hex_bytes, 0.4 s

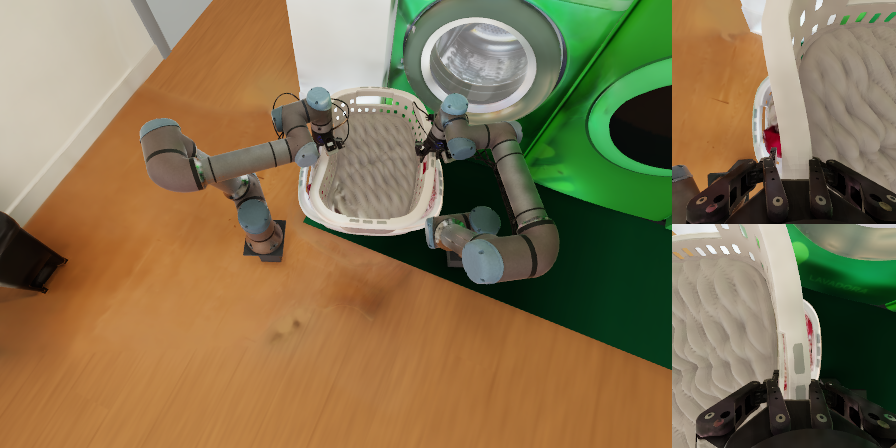R 312 1257 827, -10 100 1, 99 10 -9, 37. L -78 1259 861, 0 100 0, 100 0 -9, 41. Camera 1699, -2 91 41, 100 3 0

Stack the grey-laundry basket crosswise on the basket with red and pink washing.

8008007FE800800800FFF800800804800800800FE7
